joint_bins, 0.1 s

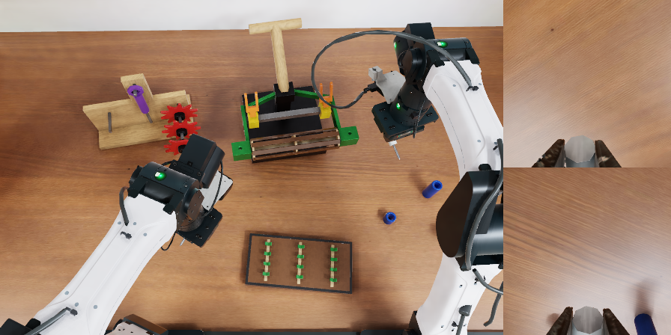R joints 3 119 107 -78 -1 -17, 397 -224 125, -1 1 -100, 34 -94 -2, 14. L joints -23 79 60 -68 -4 9, 218 163 124, 8 3 -100, -54 -84 -7, 14. Camera 25 41 881, 37 2 -93, 0 -100 -2

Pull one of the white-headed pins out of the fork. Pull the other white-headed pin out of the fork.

128 136 130 127 130 128 0 129 134 126 126 128 132 0
